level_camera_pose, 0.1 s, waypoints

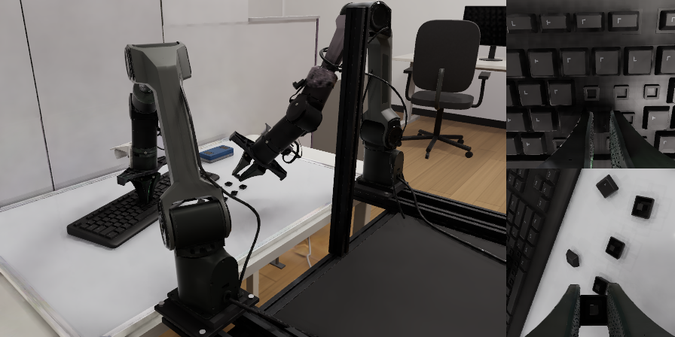R -32 385 956, -65 72 26, 75 66 6, 15. L -264 437 935, -7 100 1, 46 2 89, 8. Camera 480, 0 36 93, 100 0 0
R492596489435572526575566506015 L434609484493600501546502589008

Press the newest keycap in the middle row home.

R490594490436575514575566492009 L434602484499599513548489587027
